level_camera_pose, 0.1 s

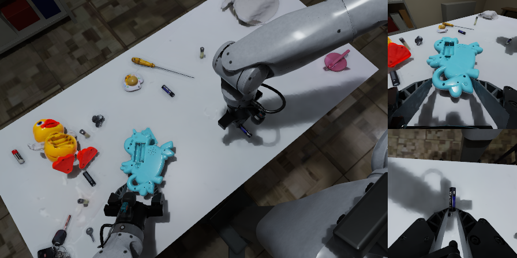R 136 684 235, 15 97 -17, -74 0 -67, 13. L -143 701 57, 0 68 74, 100 -1 1, 77. Camera 747, 0 95 31, 100 0 0
R534671309515597483426500433013 L464675264500568574600499501077

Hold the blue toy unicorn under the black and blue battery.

R534671309515597483426500433000 L470675276510567574599499488036
